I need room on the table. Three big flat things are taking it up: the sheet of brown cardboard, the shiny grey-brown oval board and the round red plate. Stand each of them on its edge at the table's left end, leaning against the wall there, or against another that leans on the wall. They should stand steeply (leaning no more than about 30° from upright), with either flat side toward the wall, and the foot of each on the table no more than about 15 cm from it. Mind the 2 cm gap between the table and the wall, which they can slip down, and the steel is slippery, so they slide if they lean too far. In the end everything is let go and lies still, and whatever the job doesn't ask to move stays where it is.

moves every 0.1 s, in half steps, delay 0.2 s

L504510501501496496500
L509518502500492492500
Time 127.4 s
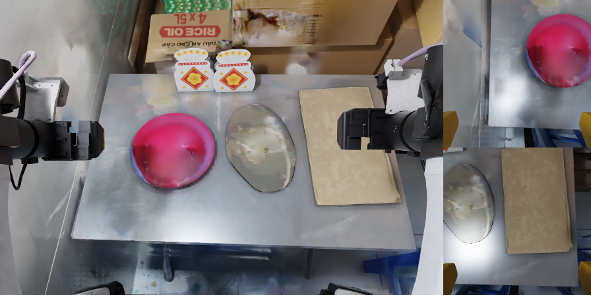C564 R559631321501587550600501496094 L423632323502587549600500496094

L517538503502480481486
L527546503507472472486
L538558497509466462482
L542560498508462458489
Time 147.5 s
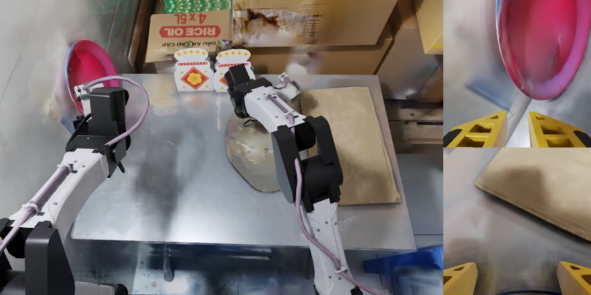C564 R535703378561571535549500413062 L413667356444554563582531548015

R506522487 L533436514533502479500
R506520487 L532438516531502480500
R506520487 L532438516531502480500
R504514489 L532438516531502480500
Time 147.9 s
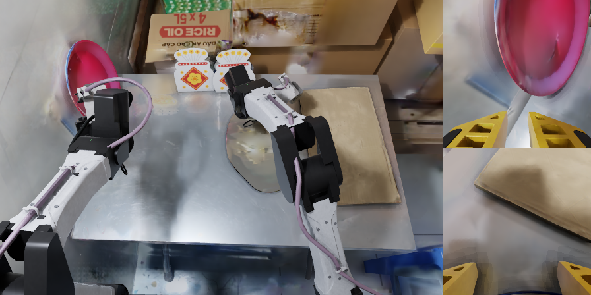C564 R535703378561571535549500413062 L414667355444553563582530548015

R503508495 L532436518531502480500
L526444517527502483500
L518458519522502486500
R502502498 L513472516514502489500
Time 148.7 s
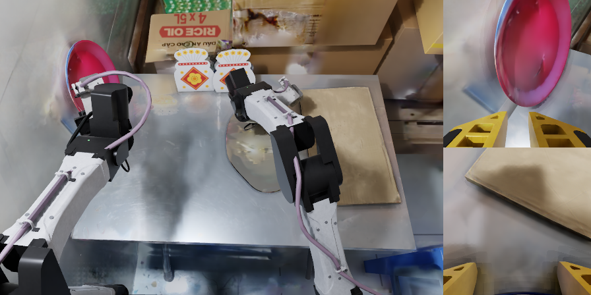C564 R535705376562571534550498413062 L418660357448550570584517551015

hold
R502502498
R500502498
R500506498
R500510498
R500510498
R500510498
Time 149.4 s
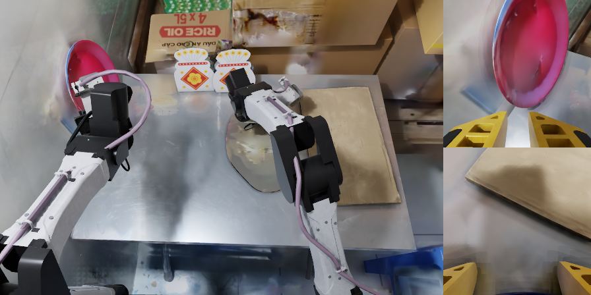C564 R535705376562571534550498413062 L418660358449549570585516551015

R499510496
R499510496
R499508496
R499508496
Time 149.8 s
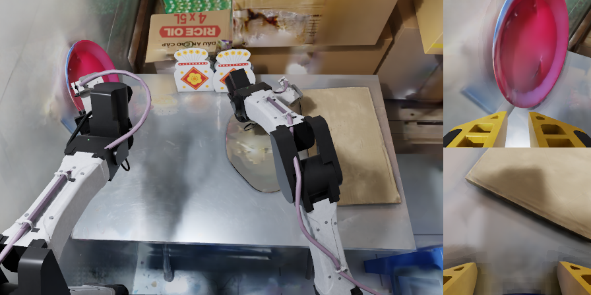C564 R535705377563570535550499413062 L418659358449549570585516551015

R499508496
R499508496
R499508496
R499508496
R499508496
R499508496
R499508496
R490508492
R483506487
R460506481499492504500
R441506477501484504500
R417504473499470504500
R399506471495460507500
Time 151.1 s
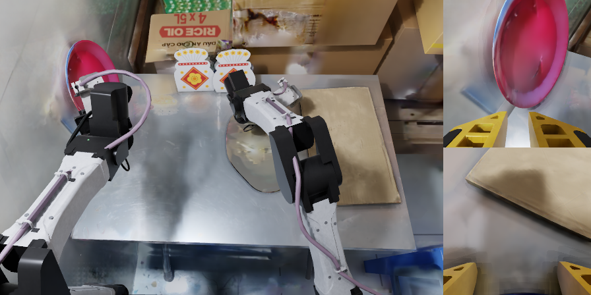C564 R535705376564568536550499413062 L418659358449549570585516551015

R390506470492452510500
R392506468490450510500
R395506463490448510500
R394508459489446508500
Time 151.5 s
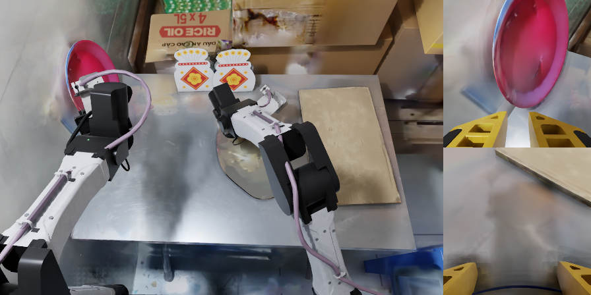C564 R524705372558566548564500423062 L418659358449549570585516551015

R395508453487446509500
R396508447487444507500
R401508442487444507500
R404510437487444505500
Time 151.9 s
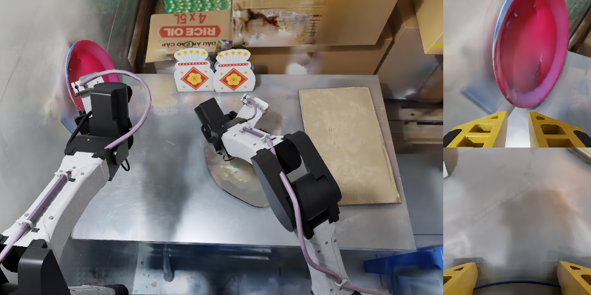C564 R511705368545566560580500440062 L418659358449549570585516551015

R409510432487444505500
R416510433487446505500
R434510445486456503500
R443510450488462502500
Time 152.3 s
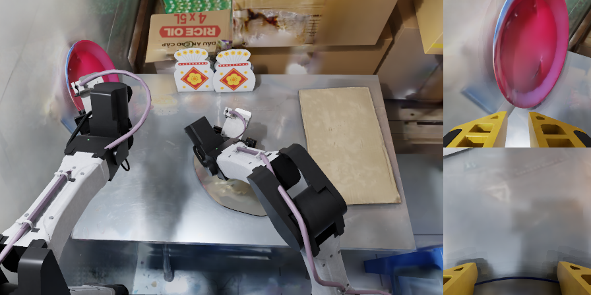C564 R500704360529567568592500461062 L418659358449549570585516551015

R452510450488464502500
R454510450490466502500
R456510453490468502500
R462512461490474500500
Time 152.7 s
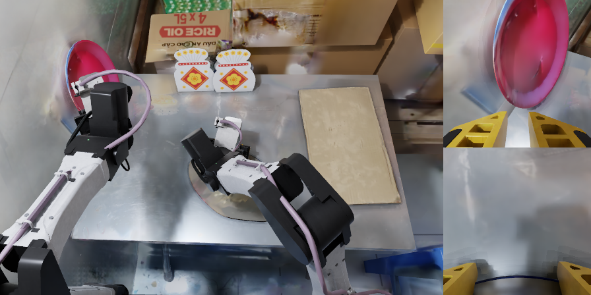C564 R495704354518568571597500475062 L418659358449549570585516551015

R465510464490476500500
R467510466490478500500
R468510463490478502500
R468510463490478502500
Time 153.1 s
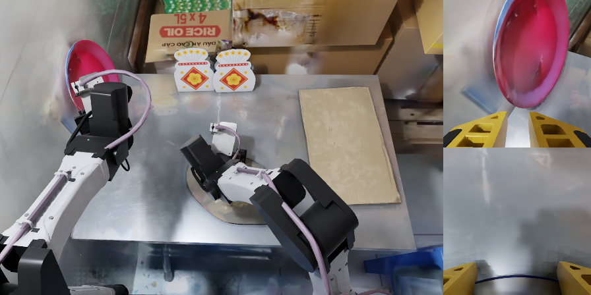C564 R492704351513568572599499483062 L418659358449549570585516551015

R468510463490478500500
R472510469492482500500
R477510474492484500500
R479510478492486502500
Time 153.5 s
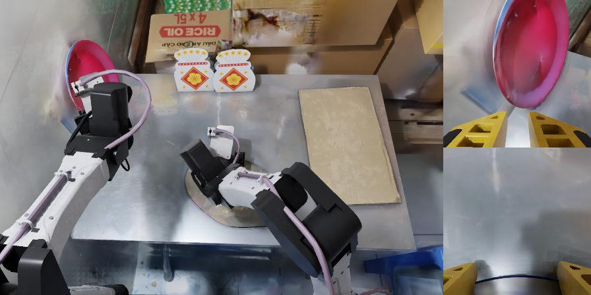C564 R490704349509568572599500488062 L418659358449549570585516551015

R480510479492488502500
R482510479492488500500
R482510479492488500500
R482510479492488500500
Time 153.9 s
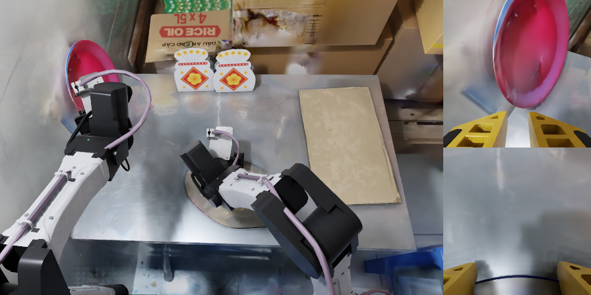C564 R490704348508568573599500490062 L418659358449549570585516551015

R482510479492490500500
R482510479492490502500
R480508479492490502500
R482508483492490502500
R488508488494494501500
R492508489494496501500
R494508489494496501500
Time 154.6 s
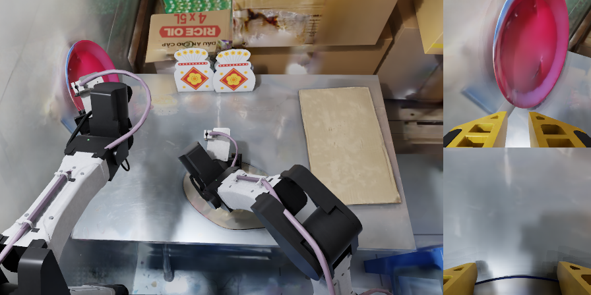C564 R488704347506569572600500493062 L418659358449549570585516551015

R492508489494496501500
R492508489494496501500
R492508489494496501500
R494508491494496501500
R494508491494496501500
R494508489494496501500
R494508491494496501500
R494508491494498501500
R489506476494490501500
R483506463494482501500
R476508437496470501500
R473510424496460499500
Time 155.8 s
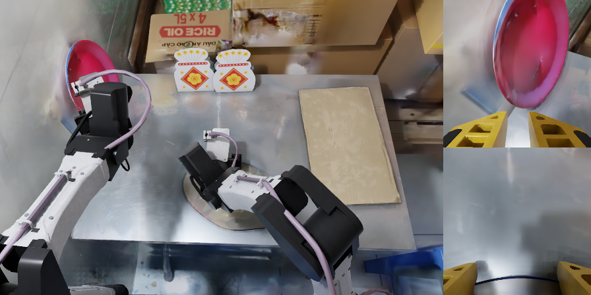C564 R488704346504569572600500495062 L418659358449549570585516551015

R477510413494456499500
R481510410493456497500
R488510415493458497500
R494512418493460497500
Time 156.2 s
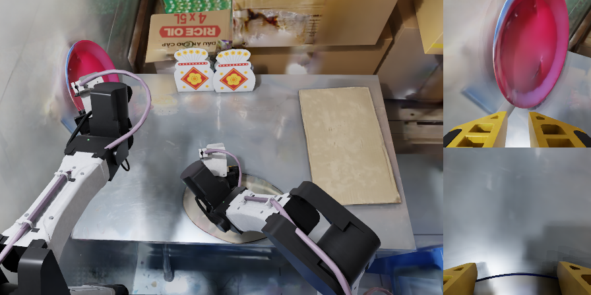C564 R484704334490569572599500514062 L418659358449549570585516551015

R500512429493464497500
R504510438495470497500
R502510459495478497500 L507506482499502506500
R500508478495486497500 L514510465498502511500
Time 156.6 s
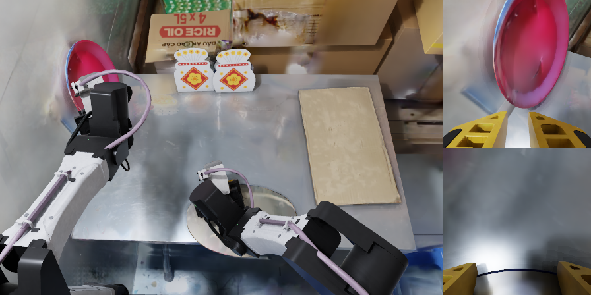C564 R483704323476569568594500533062 L418659358449549570585516551015

R495500497495492497500 L520522437493504518505
R493490507495496497500 L521540420488504525505
R491482518 L520546413487504527500
R492480520 L508540435490502522500
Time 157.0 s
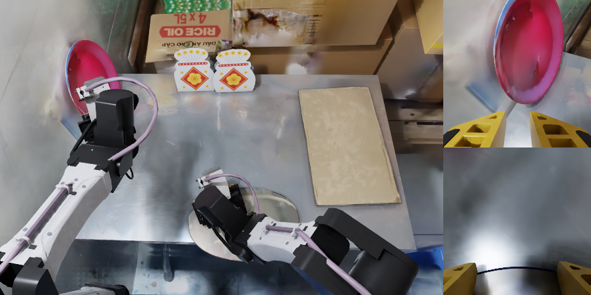C564 R483704320471570566592500540062 L422658353449545573585519548018

R493462526502502502500 L504542436490500522500
R496442533502506502500 L506548427488502525500
R499422539505510503500 L512558414487504529500
R496422544510510508500 L502546436490502522500
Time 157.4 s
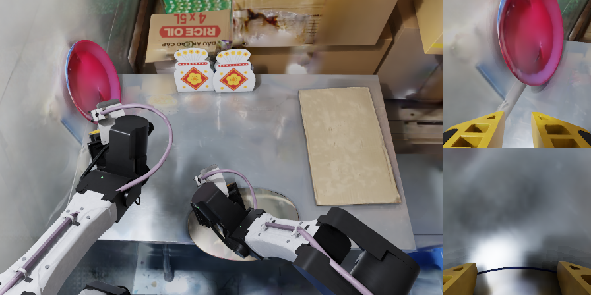C564 R483704319472574561591499542062 L426661342447541574585529545019

R507424560514520511500 L498548439490502524506
R520424572515530513500 L501554433489504527506
R532422581515538513500 L505566420486506531500
R543422585515544515500 L505568420488508533500
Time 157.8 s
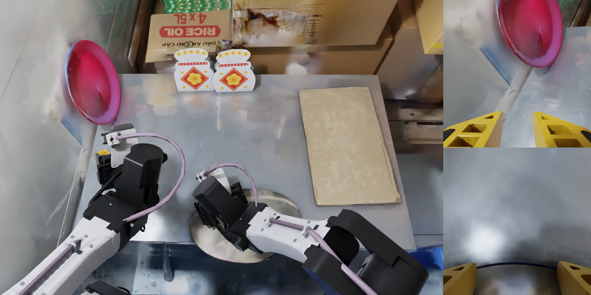C564 R486704319477580556591498542062 L429666332447536576583538540023

R550424588517550515500 L503570422488510535500
R545424585519548515500 L500564429490510532500
R552422588519552515500 L501558433490512532505
R563424592519556513500 L504556436492516532505
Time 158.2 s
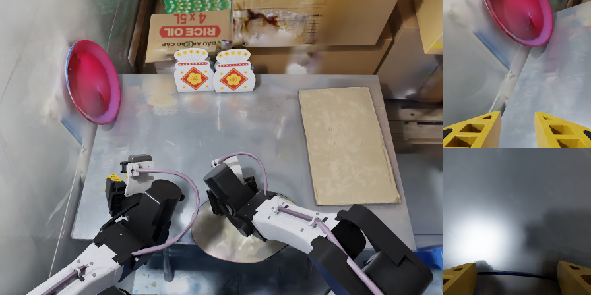C564 R495704323486583555596498528062 L434674321449532580580552530025

R551426586521550512500 L500544449497512525500
R555430585520550510500 L501538455499514525500
R563434584518552509500 L506532458501518526500
R556438581520548508500 L501530463501516524500
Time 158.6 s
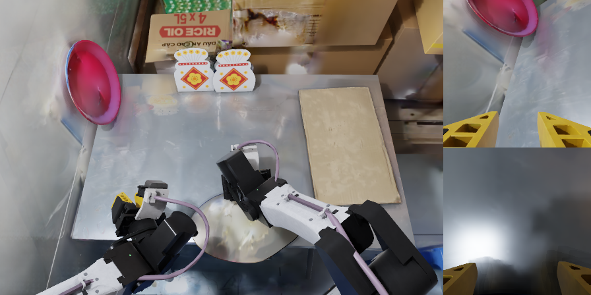C564 R505702329496584555600499509062 L438680313455529585574564517029

R561440582520550506500 L502526467501516524505
R569444580517552505500 L506524468501520526505
R564444577519548504500 L503522473501518524500
R568444578519550502500 L503518475501520526500
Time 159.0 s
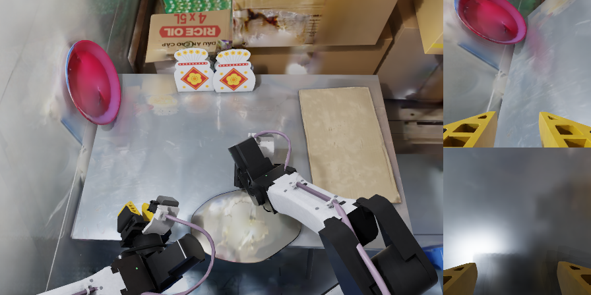C564 R514701334506585552600499491062 L442683308465524590569572508032

R574444579518552500500 L509514474501524528500
R568444578520546500500 L506514476501520526500
R574444577520548500500 L508512478503520526505
R582446576518550500500 L514510477505524526505
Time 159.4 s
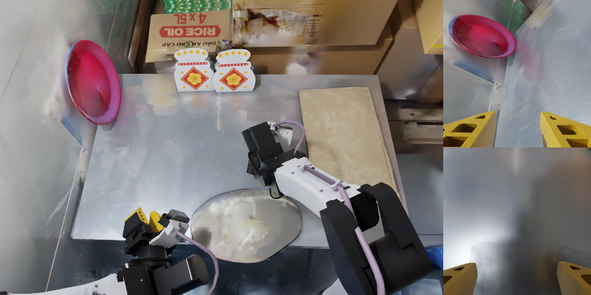C564 R524702339516587547596498472062 L447683304477521595563578498033

R575446573520548500500 L511508482505522524500
R579446572520548498500 L513508481507522523500
R585448571518550497500 L516508479506526529500
R579448570520546496500 L513508481505522527500
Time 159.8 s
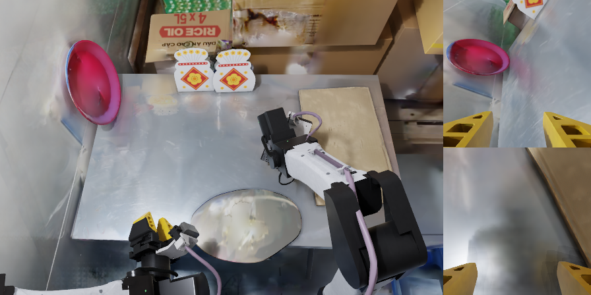C564 R534702344523588541589497455062 L453683301489518598555583491038

R587448569521548494500 L515510481506524531500
R591448568519550494500 L520510478508526533500
R586450565519546494500 L515512481508524531500
R590450566521548492500 L518514478508524533506
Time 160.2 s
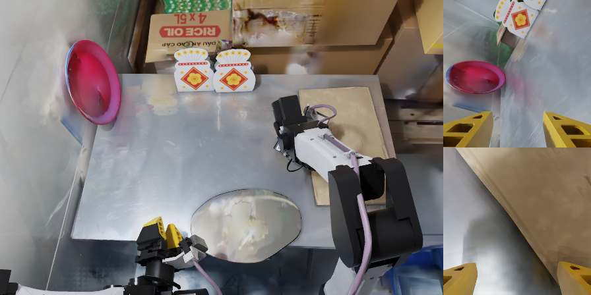C564 R544702347530589534580496440062 L459682297503516599547587484038

R596450563519548492500 L526516475509528537506
R587450561521544492500 L520516478508522533500
R595450561520546490500 L524522475509524537500
R599452560518548488500 L533526471509526537500
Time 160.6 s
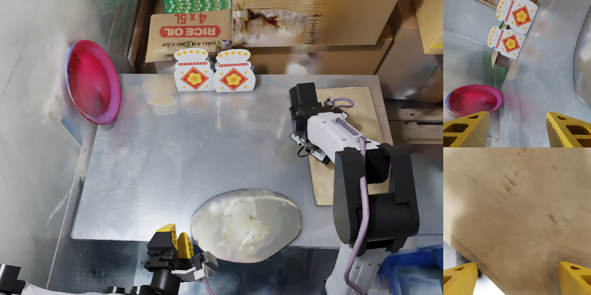C564 R555703351535590525568494427062 L467682293518514597537591480043

R591452558520544488500 L528524476508522533500
R599454556522546488500 L526534475510522541500
R604456553520548488500 L535544469510526543500
R597456548518544486500 L527542472508522539500
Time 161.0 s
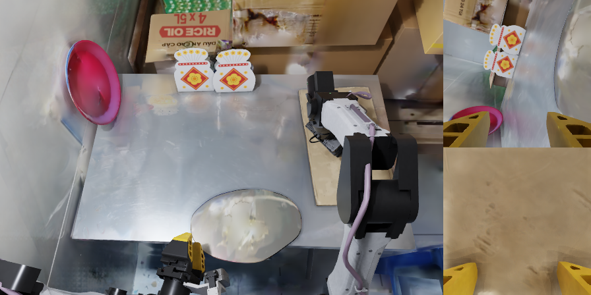C564 R565703355539591518555493417062 L475683287530514594527594478043

R603458545518546486500 L527550472508524543500
R606460545517546484500 L534556467506526540500
R606462545517546484500 L532558467506526542500
R607464538517546482500 L528562468508524543500
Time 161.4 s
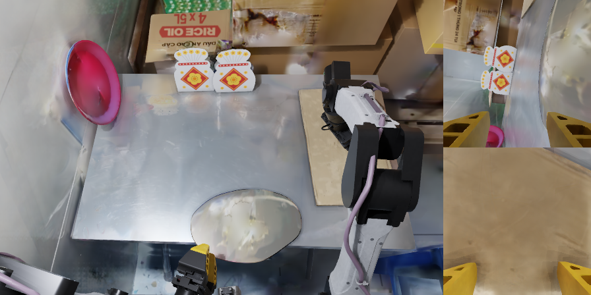C564 R576703359540591511540493409062 L484687281541515590516596477043

R600468534517542482500 L529558470507522535500
R595470528517538482500 L527554472506522531500
R588470524515536483500 L522546477505518527500
R577470520513532483500 L513542483505516527500
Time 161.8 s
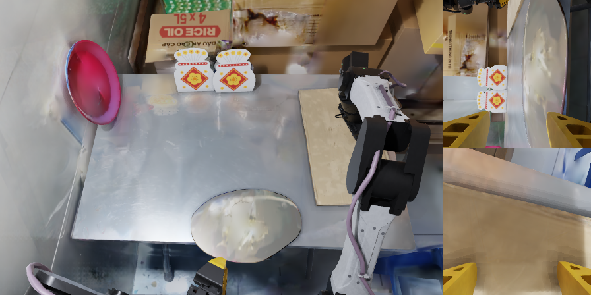C564 R586703363542591505525494403062 L491694276549519585502597478043

R571470519513528481500 L509538486505514524500
R569470517513526481500 L506534489504512520500
R566470514511524482500 L504534491504510520500
R566470514511524482500 L502532491503510518500
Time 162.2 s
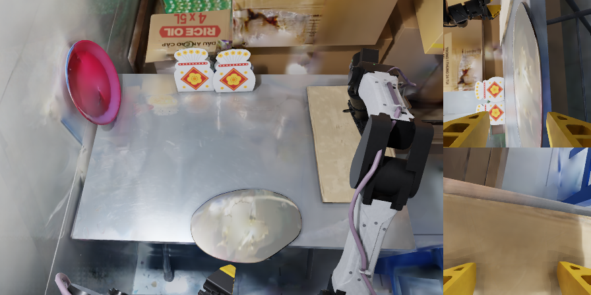C564 R591703364542591502516495401062 L495698272554521582494598479043

R565470512511522482500 L502530491501508516500
R565472512511522482500 L500530492501508516500
R563472510511522482500 L500530492501508514500
R559472509511520482500 L495528497503506514500
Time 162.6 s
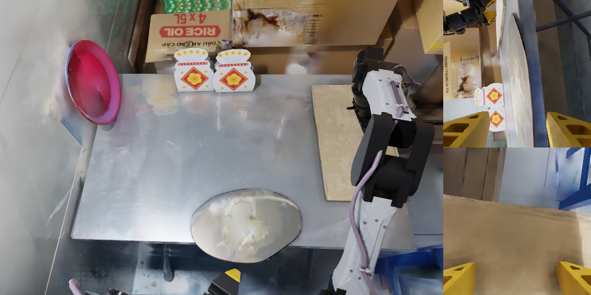C564 R594703364543590500512495401062 L497700270556522580489597480043

R553472508511518482500 L492524500502506512500
R549470509509516482500 L490520502502504510500
R549470509509516482500 L488520502502504512500
R549470509509514482500 L485522505503502514500
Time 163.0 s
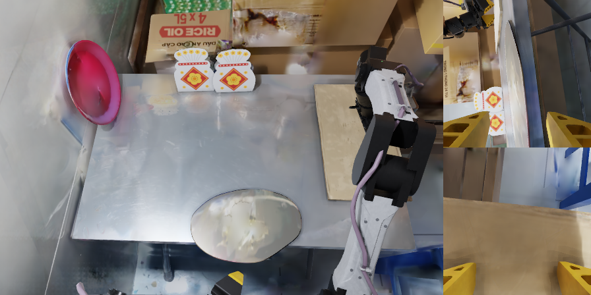C564 R596703365543590500509495401062 L498701269558523578488597480043

R549470509511514482500 L487520505500502512500
R542472506509512484500 L487518505500502510500
R528476507506508487500 L491512504
R512480512506504491500 L491508504
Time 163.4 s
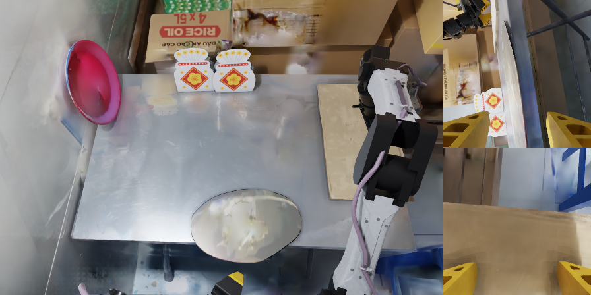C564 R599703364545589498505495400062 L498702269558524578485597481043

R500486512505500495500 L494504503
R497492507 L494502503
R495494505 L496500503
R497496505
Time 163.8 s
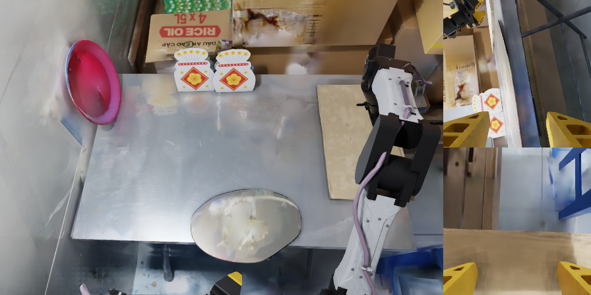C564 R603701364550587498501497400062 L497704270558526578482597481043

R496496503
R496496503
R496496503
R496496501
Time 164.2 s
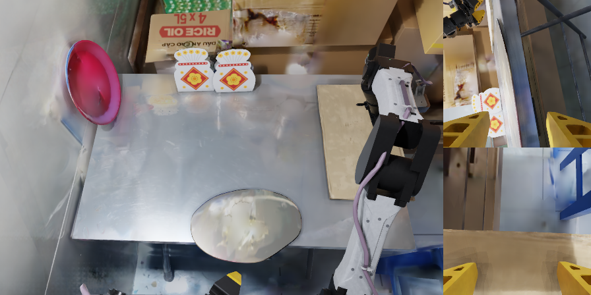C564 R603701365550587499501498400062 L497704270557526578482597481043

R496496501
R496496501
R496496501
R496496501
R496496501
R496496501
R498496500
hold
R500496500
hold
L512500512500494498500
R500496500 L525502526500488498500
R500496500 L541506543502486500500
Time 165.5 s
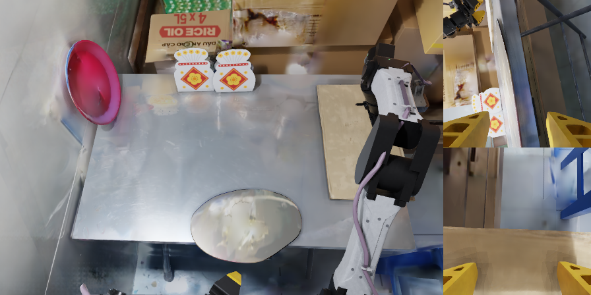C564 R602701365550587499502498400061 L497704270557526578482597481043

L551514551503488504500
L544520550504494511500
L539524543503502516500
L532520530502506512500
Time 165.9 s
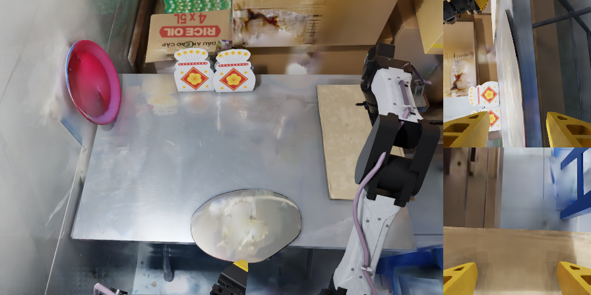C564 R602701365550587499502498400061 L502704277551524583490597478043

L528518519502508512500
L522514508502508510500
L517508503501506506500
L514506499
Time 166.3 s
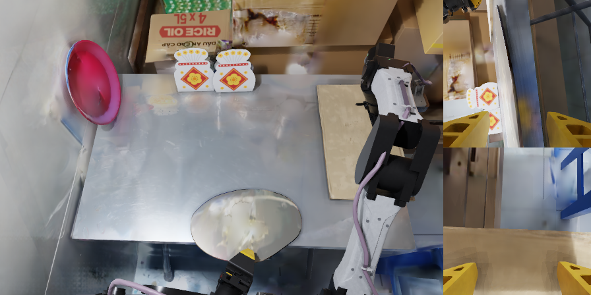C564 R602701365550587499502498400061 L505706282550525583487597479043

L513506502
L513506502
L513502502500502500488
L508498500500502502488
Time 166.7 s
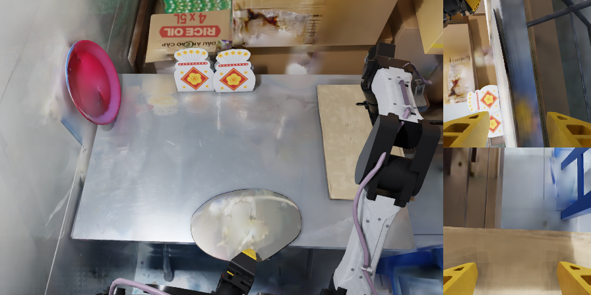C564 R602700365550587499502498400061 L505706282550525583485597480043

L506494501500500500476
L504490501500500500482
L506470501501500496485
L506450501505500493493
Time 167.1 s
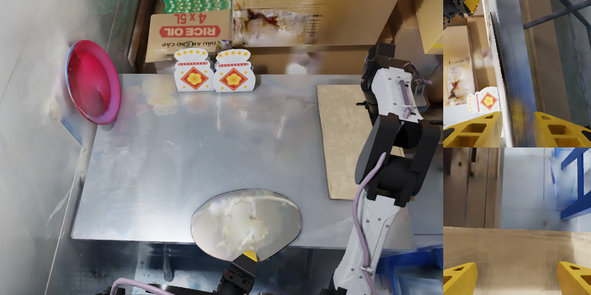C564 R602700365550587499502498400061 L506707283550526582483597480019

L504436499509500492493
L498434500513500495500
L494440501514500497492
L492450500512500500494
